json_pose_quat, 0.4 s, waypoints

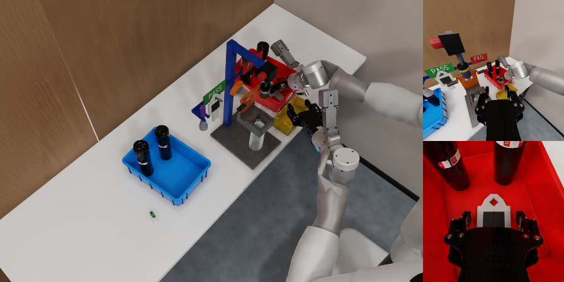R 684 -278 28, 64 -8 -77, -13 -99 0, 71. L 474 -93 262, 83 -50 -26, -52 -86 0, 48. Camera 168 610 1183, 37 -40 -84, -73 -68 0
{"right": {"position": [0.684, -0.278, 0.028], "rotation": [0.021, 0.938, -0.063, 0.341], "gripper": 0.071}, "left": {"position": [0.474, -0.093, 0.262], "rotation": [0.163, 0.765, -0.212, 0.586], "gripper": 0.048}}

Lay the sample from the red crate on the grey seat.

{"right": {"position": [0.684, -0.277, 0.021], "rotation": [0.022, 0.937, -0.058, 0.344], "gripper": 0.072}, "left": {"rotation": [0.161, 0.764, -0.213, 0.587]}}
